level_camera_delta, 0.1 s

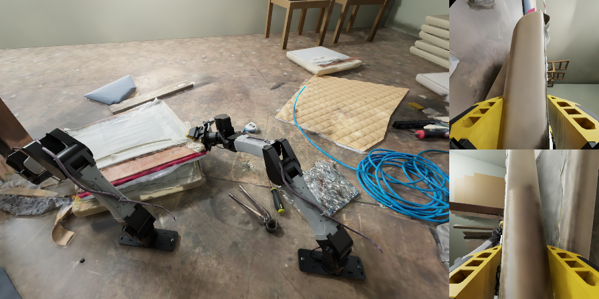R -156 633 752, -95 25 19, 28 95 15, 57. L -634 633 663, 19 27 94, 21 -95 23, 57. Camera 756, 0 68 74, 100 0 0

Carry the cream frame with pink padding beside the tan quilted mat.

R501467498505499501460 L502468499507502502459
